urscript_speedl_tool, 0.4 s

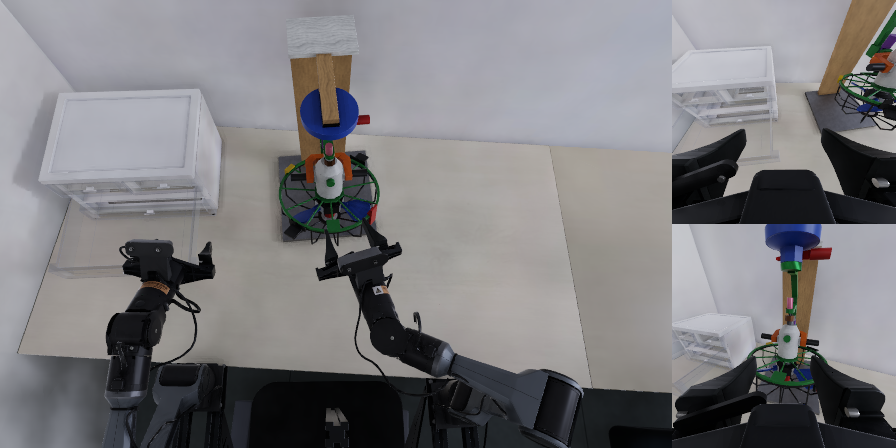R 35 755 290, -31 16 94, 95 0 32, 70. L -293 796 267, 2 58 81, 100 2 -4, 98. Camera 1088, 2 93 37, 100 -2 0

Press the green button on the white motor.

halt
